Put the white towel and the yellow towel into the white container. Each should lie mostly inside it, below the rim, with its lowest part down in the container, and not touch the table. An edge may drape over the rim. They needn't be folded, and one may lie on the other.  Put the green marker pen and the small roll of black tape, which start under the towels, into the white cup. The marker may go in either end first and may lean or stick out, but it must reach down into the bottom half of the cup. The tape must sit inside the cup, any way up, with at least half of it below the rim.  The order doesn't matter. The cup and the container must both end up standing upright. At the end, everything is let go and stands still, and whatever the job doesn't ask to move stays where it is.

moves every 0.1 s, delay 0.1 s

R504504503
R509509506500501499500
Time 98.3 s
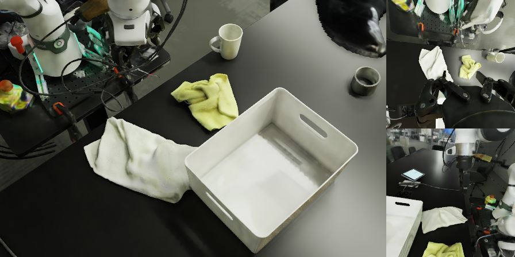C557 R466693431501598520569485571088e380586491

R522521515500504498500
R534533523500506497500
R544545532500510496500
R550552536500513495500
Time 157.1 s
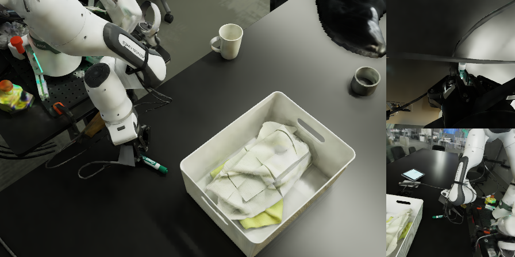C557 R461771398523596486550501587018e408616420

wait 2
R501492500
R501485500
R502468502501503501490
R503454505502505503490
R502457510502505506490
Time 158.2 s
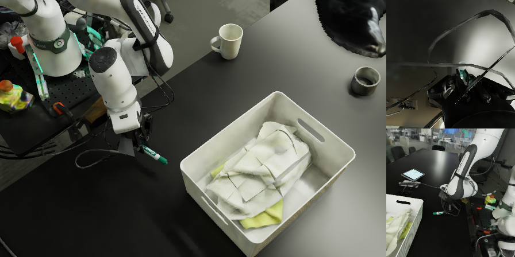C557 R464756401517598489557500582018e420599449

R532442559511525514490e470465577
R537442575516532518490e461470560
R541441588519538521490e460475547
R545441597523544524490e468481536
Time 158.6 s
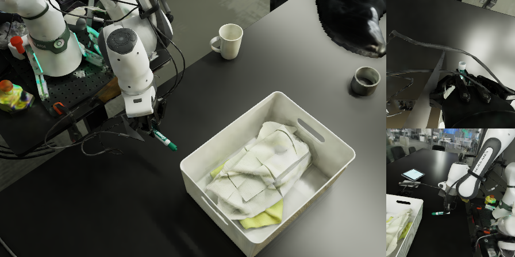C557 R473746413511599497567495574018e419593465

R548442600525548525490e480488528
R552445598527550525490e495495521
R554450591527548523490
R555460580526544518490
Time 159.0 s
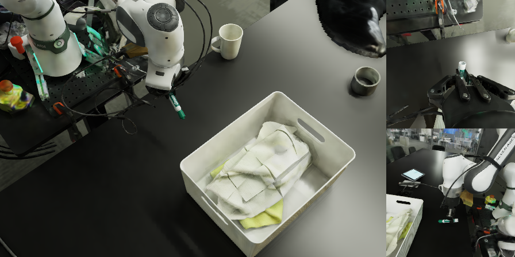C557 R485732443495597526592494539018e413589472

R553473566524540513490
R550484559524537509490
R551491557523536507490
R553496559522534504490
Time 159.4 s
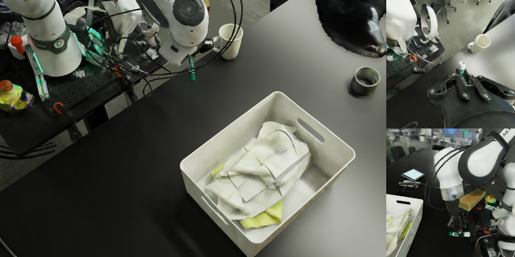C557 R500721467504584554600496500018e414589475

R554498562522534502490
R554501564520532500490
R552503564519531499490
R549508561515528498490
